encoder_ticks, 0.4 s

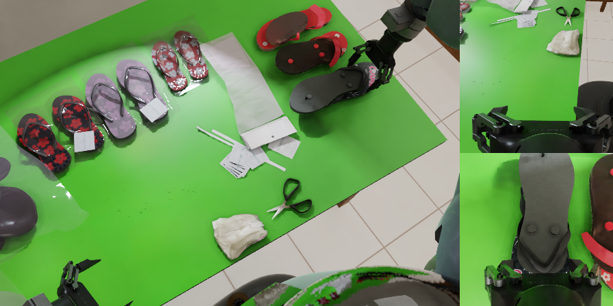R joints 20 32 -104 33 51 39 -66, 436 -576 8, 2 37 -93, 100 -5 0, 84. L joints 14 2 45 -125 -37 14 38, 295 192 118, 15 -59 -80, -98 -16 -7, 103. Camera 118 37 958, 32 -20 -93, -54 -84 0
2274,2415,863,2427,2628,2497,1296,84,2212,2075,2557,628,1633,2205,2475,103

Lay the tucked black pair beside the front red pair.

2276,2412,862,2427,2626,2494,1302,43,2212,2075,2557,628,1633,2205,2475,103
